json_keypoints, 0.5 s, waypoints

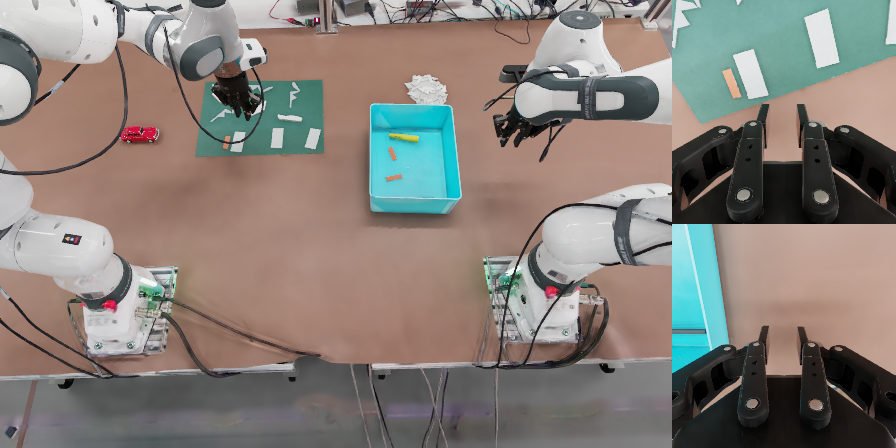R 313 -470 185, -2 -2 -100, -4 -100 2, 29. L 459 228 159, 2 3 -100, -37 -93 -3, 25. Camera -305 -22 1028, 43 0 -90, -3 -100 -2
{"right": {"points": [315.7, -468.1, 305.1, 314.2, -445.6, 184.8, 312.2, -494.2, 185.6]}, "left": {"points": [456.5, 224.9, 278.5, 451.0, 207.0, 157.9, 467.4, 248.9, 159.3]}}

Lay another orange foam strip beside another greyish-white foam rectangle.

{"right": {"points": [305.9, -473.7, 303.8, 305.4, -449.6, 183.7, 304.6, -498.3, 183.8]}, "left": {"points": [410.2, 47.1, 282.4, 392.5, 33.4, 162.4, 427.5, 60.7, 162.4]}}
